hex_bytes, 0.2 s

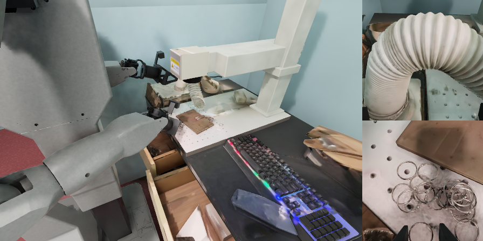R -37 495 632, 24 69 68, 91 10 -41, 25. L -45 347 859, 86 34 39, 42 -3 -91, 89. Camera 508, 0 59 81, 100 0 0

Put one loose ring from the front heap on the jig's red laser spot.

8028137FE7F38057F2C7A800800800800800800030
